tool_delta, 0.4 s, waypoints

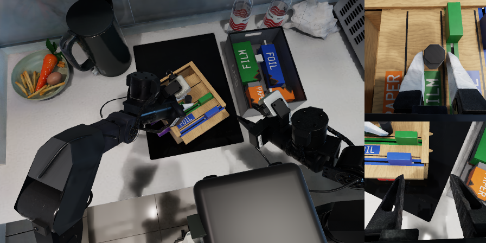R 173 556 189, -48 57 67, 81 1 59, 44. L 14 629 259, 66 61 43, 55 0 -84, 20. Camera 743, 0 96 29, 100 0 0

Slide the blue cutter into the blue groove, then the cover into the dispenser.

R500500500500500500499 L499483501500501500480
